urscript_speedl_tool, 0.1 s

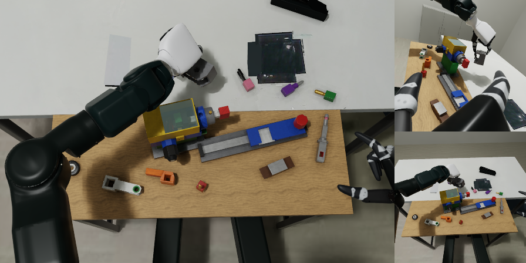R 296 789 184, -94 8 33, 29 -30 91, 91, tips 13 41 188, 32 147 186, 7 87 132, -14 98 127, -34 112 121. L -33 872 437, 1 96 27, 61 -22 76, 53, tips 9 92 189, -1 147 196, 15 94 146, 37 102 140, 57 114 131. Camera 1017, 0 96 29, 100 0 0

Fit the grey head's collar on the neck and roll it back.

speedl(in_tool([-0.011, 0.033, 0.107, 0.42, 0.13, 0.50]), a=5) # right
rq_move(4) # right
set_thumb([0.000, 0.000, 0.000]) # right
set_index([0.000, 0.000, 0.000]) # right
set_middle([0.000, 0.000, 0.000]) # right
set_ring([0.000, 0.000, 0.000]) # right
set_little([0.000, 0.000, 0.000]) # right
speedl(in_tool([-0.065, -0.020, -0.131, -0.48, -0.32, -0.12]), a=5) # left
rq_move(246) # left
set_thumb([0.000, 0.000, 0.000]) # left
set_index([0.000, 0.000, 0.000]) # left
set_middle([0.000, 0.000, 0.000]) # left
set_ring([0.000, 0.000, 0.000]) # left
set_little([0.000, 0.000, 0.000]) # left
